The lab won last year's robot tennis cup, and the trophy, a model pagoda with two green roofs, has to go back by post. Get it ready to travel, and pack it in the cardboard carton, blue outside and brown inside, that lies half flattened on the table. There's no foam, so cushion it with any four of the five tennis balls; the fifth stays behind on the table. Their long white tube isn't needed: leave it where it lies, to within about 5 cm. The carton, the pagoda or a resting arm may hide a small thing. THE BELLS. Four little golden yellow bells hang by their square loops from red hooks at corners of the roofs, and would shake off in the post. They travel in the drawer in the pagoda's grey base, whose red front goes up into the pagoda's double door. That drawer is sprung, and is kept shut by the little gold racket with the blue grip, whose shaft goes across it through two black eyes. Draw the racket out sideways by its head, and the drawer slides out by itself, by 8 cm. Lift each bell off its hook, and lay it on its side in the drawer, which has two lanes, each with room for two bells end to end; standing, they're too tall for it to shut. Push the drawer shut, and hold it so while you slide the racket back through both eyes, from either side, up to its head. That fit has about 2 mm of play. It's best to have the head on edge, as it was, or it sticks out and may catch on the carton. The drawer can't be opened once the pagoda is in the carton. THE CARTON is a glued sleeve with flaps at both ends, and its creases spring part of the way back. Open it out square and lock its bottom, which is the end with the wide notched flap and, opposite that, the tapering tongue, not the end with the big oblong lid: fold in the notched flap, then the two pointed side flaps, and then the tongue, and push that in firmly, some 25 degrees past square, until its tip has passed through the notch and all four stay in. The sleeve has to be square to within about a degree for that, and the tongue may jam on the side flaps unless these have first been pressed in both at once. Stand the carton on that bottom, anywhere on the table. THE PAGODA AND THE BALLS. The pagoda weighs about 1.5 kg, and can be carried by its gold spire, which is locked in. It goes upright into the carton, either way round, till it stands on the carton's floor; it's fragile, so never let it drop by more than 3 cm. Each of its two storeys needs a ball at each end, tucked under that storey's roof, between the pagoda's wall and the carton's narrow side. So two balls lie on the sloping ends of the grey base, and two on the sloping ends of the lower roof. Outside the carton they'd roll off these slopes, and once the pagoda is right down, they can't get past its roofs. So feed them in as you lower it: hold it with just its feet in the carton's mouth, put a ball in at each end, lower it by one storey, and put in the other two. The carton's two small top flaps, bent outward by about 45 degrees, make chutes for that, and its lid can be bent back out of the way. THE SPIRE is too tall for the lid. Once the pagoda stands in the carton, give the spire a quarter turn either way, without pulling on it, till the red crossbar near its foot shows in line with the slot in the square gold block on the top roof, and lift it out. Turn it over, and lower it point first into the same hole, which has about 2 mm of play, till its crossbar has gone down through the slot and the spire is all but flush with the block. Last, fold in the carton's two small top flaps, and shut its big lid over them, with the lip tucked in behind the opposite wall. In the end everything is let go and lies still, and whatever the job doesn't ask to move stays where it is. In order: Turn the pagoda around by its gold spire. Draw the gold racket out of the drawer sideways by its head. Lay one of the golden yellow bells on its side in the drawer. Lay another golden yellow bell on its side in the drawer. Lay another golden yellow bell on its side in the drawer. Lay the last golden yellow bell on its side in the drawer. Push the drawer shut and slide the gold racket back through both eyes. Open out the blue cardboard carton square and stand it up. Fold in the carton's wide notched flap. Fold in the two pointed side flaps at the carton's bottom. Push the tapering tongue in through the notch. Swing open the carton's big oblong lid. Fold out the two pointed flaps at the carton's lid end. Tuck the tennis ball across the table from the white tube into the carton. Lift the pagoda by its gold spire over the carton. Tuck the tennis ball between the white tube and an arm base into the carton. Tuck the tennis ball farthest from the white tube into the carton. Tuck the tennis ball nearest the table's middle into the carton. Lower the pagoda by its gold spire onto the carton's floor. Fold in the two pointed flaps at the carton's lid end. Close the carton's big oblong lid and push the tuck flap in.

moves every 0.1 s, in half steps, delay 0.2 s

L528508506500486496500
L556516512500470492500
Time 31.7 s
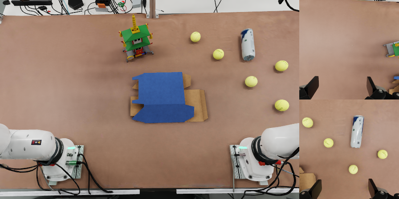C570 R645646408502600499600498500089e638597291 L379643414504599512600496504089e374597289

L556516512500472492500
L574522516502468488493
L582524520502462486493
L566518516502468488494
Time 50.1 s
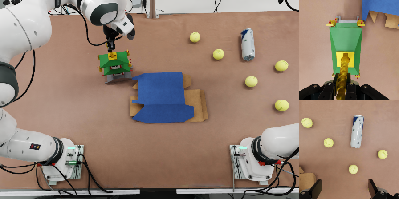C570 R645646408502600499600498500089e638597291 L447694389472596494517499401019e390605305

L456510498500508512490
L464510496498506510490
L472510494498504506490
L482510492
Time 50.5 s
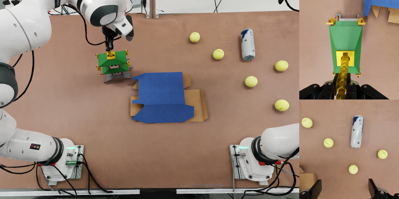C570 R645646408502600499600498500089e638597291 L444694390468595496514501401019e390604304

L490510492
L498508494
L502508494
L504508494
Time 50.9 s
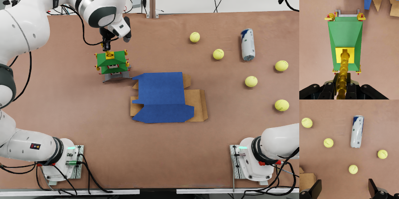C570 R645646408502600499600498500089e638597291 L441694390466594497512501401019e389604303

L504508494
L504508494
L504508494
L504508494
L504508494
L504508494
L504508494
R474516500502488504500 L504508496498498500519
R448530500502476510500 L504508496498498500519
R436538500502472512500 L504508496498498500519
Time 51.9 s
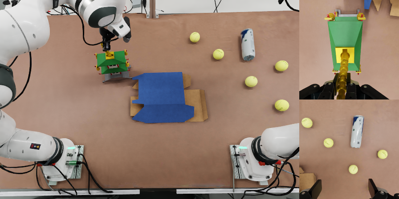C570 R645646408502600499600498500089e638597291 L441694390466594497512501401019e389604303

R422546496504466514500 L506504498498498500511
R416548492504464516500 L514492504
R422542490506466516500 L516488508
R420542486506466516493 L516458510
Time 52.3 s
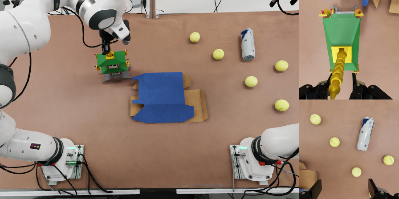C570 R637652409498600499599502513089e637597291 L439697388464593495512499401038e389604303

R418542484506466518493 L514430508
R424540482506468516493 L508420506
R420542482506466518500 L504410500
R416544484508466518500 L502408498496502496500
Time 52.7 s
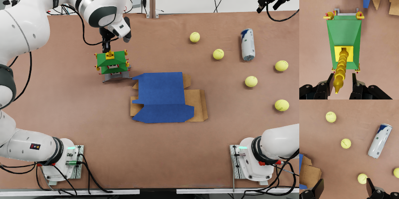C570 R626658410491600500595509530082e636597290 L440692389465594496512501401038e389603303

R420540484508468518500 L502416494494502496500
R418542484508468518495 L494432492484506490500
R416544484508466518495 L488446490474508486500
R418542484508468518500 L482460494470508484500
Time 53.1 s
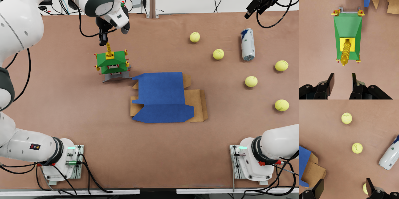C570 R615665410484599500588515546082e635597290 L440679390464593497513502401038e389603301

R416544486508468520500 L478466492466508480500
R414544488508468520500 L482470490466508478500
R414546490508470520500 L488474488466510476500
R412548492508470520495 L492478488466510476500
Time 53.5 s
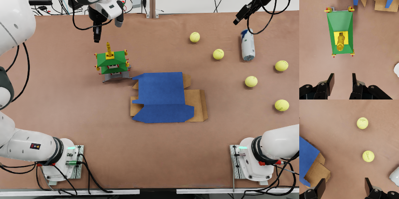C570 R603672408476597500578520560077e634597290 L436672388469594487509490401038e388603301

R410552496508470520495 L496482486466508474500
R410552498510470522500 L498484486466508472500
R408554498510470522500 L500488486468506470500
R410554498510472522500 L500488486468506468500
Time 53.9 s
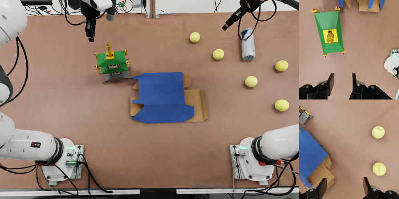C570 R590678407467594499566524572072e633597291 L433668385477594475503475403038e386603302

R410552498508472522500 L500490486470506468500
R432538498506480516500 L502492492476504476500
R432538500508480516495 L502494492478504474500
R426538500508480518495 L504496490478504472500
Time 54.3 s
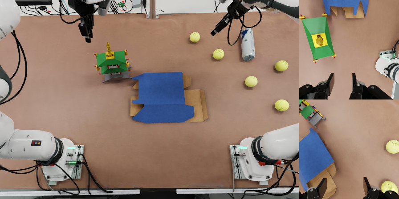C570 R578686407459591497552526581072e632598295 L431666381488592464497463407038e384603304

R416542498510478520495 L504496486478504468500
R432536498508482516500 L500496492482502474500
R430540498508484516500 L498500490482500472500
R426540500508482518500 L498504486482500470500
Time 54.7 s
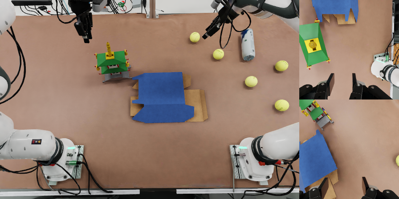C570 R568692407453588495541527587067e630600299 L431665379497590457491456410038e382603305

R416544500508480520500 L498506480480500466500
R434536500508484516500 L496508484484500472500
R430538502508486516494 L494510482486498472500
R424538504508486518494 L494510480488498470500
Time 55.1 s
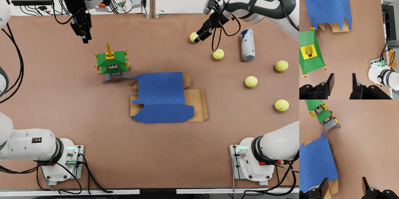C570 R558698406447585493531526591067e628602303 L430664378508586450485452414038e380603305

R412540504510482520494 L494510476488496466500
R428532506508486516500 L492508480492496472500
R426534508508486518500 L490512482496494472500
R420534512508488520500 L494514484498492470500
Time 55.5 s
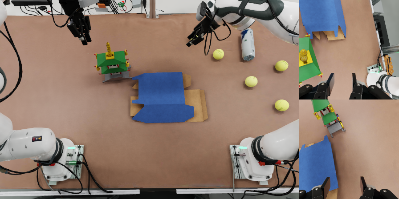C570 R548704405442581492522525594061e626604307 L430666376520581444479448417038e377603305

R410538512510486522500 L496520482498490466500
R426530512508490516500 L496518484500492474500
R422534512508490516495 L494522486500490472504
R418534514508490518495 L496524488502488470500
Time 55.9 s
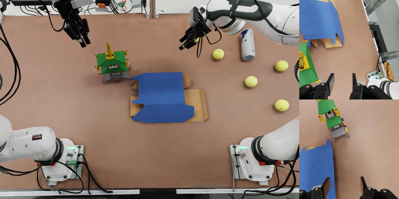C570 R538710405437577491513523596061e624608312 L428667375531576442474448418038e376602303

R408536514510488520495 L496528488502486466500
R426530514508490516500 L494524488504488474500
R422534514508492516500 L492526490506486474500
R418534514508492518500 L494528490506486472500
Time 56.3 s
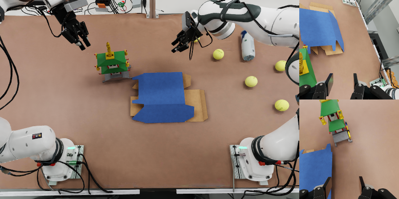C570 R528716405433573489506520598056e622613318 L427671373543570443471451418042e374601300

R408538512510490520500 L494532490508482470500
R424530512508492516500 L494528492506486476500
R420532514508494516494 L494532492508484476500
R416534514508494516495 L494534494510482474500
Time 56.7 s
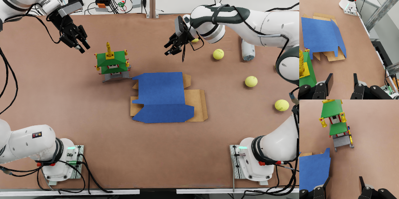C570 R518722405429569488500517599056e619618324 L426675373554565446469455416042e373600297

R406538514508494518495 L494540496512478472500
R424530514506496516500 L494532494510482478500
R420534514508496516500 L492536494510480478500
R416536516508496516500 L492538498512478478500
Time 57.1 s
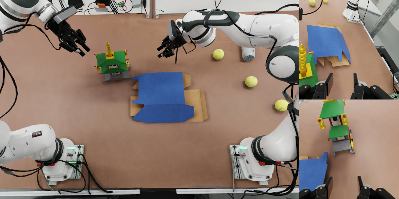C570 R508728404426566487495513599051e615625329 L425680373565559452470461413042e372599295

R408538514510496518500 L492546500514476476500
R422528514508498514500 L492538498512480482500
R418532514508498514494 L490542498512478482500
R416534514508498514494 L492544500514476482500
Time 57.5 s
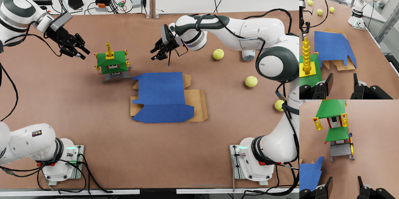C570 R498734404423563487491510599051e612633333 L423685373574553459473468409042e372598293

R406538514508498516494 L490550502516474480500
R422530514506500514500 L490540500514478484500
R420534516508500514500 L488544500514478486500
R416536516508500512500 L488546504516474486500
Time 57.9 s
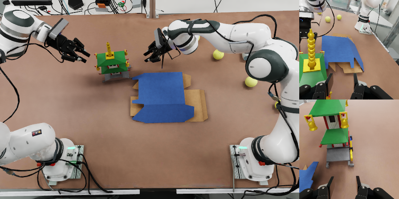C570 R488740404421560487488506599045e607641336 L422692373582548469479475406042e371598292

R408540516510500514500 L486554506518472484500
R422532514508500510500 L488544502514476488500
R446520514506502508500 L484556502516474488500
R468508516504502506500 L484560508518472488500
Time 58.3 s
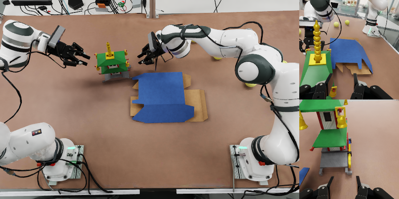C570 R478745404419557487486503599045e602650337 L420699374588544480486483402042e370598292

R486498516504502506500 L484566510518470488500
R492492514 L488552504512478492500
R492492510 L488548506510480494500
R492494508 L490544512510482494500
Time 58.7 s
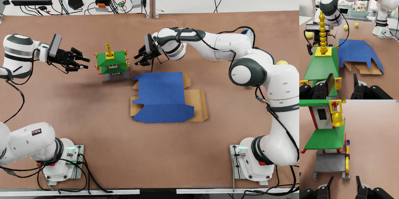C570 R474748405418556488487501599045e598655337 L418707375591540493497491400042e369598292

R494496506 L490544514510482494500
R496500504 L490544512508484492500
L492540510506484494500
L492538510504486494500
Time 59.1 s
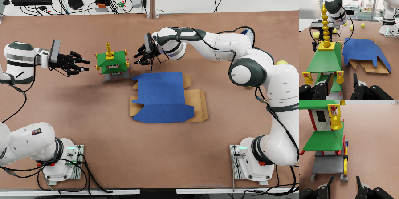C570 R473747406417555489487500599045e598656337 L417711375592538502503496400042e369598292

L492536510504486494500
L494534510506488494500
L492534510506488494500
L494528508504490496500
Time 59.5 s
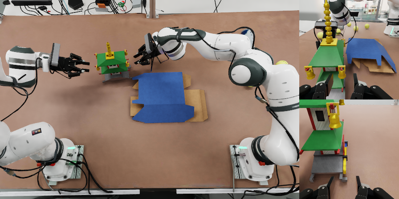C570 R473748406417554489487500599045e599657338 L416715376593536507508498400042e368599294

L496524506502492498500
L496518506500492498500
L498516506500492498500
L498514506500494498500
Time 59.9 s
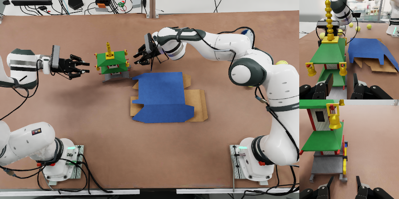C570 R473747406417554489487500599045e599657338 L416717376593535509510500400042e367599296

L498516506500494498500
L498514504
L500510502
L502506502
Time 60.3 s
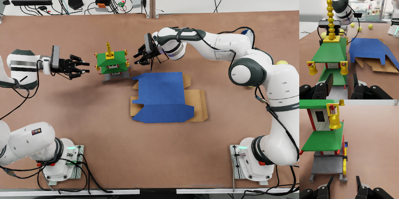C570 R473747406417554489487500599045e599657338 L415718376593535511512500401042e366599296

hold
hold
L502498502
hold
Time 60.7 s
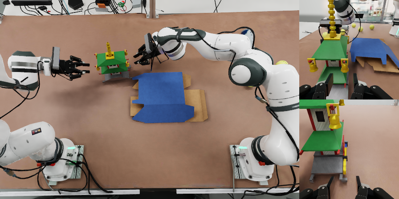C570 R473747406417554489487500599045e599657338 L415719376593534512513500401042e366600297

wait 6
R494494494500498498500 L496490496
R488490488498496500500 L494484490500498502500
R490490488 L494484488
R492494490 L496486488
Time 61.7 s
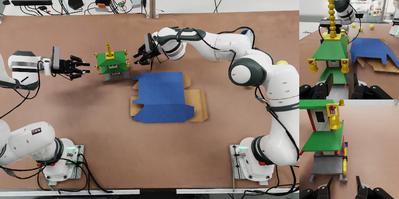C570 R472747406417554489487500599045e598657338 L415719377593534512513500401042e366600297

R498496494 L496486488
L498486486
L498488486
L498488486
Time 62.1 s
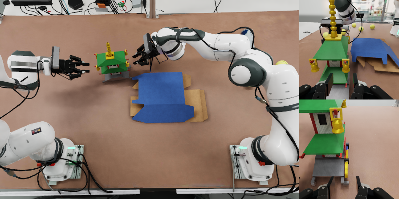C570 R471746405417554489486500599045e598656337 L415719377593534513513500401042e366600297

L498488486
L500490486
L500494488
L500496494
hold
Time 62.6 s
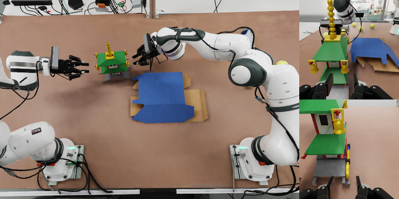C570 R471746404417554488486500599045e598656337 L414718376593535513513501401042e367599295

hold
hold
hold
hold
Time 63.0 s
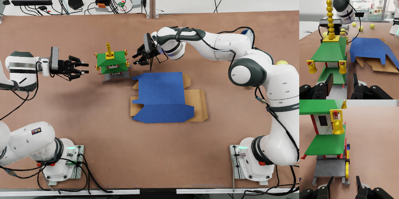C570 R471746405417554488486501599045e598656337 L415717375593535513514500401042e367599293

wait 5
R482514498
R462526496 L500502504
R450534496 L500502504
R442542498 L500502504
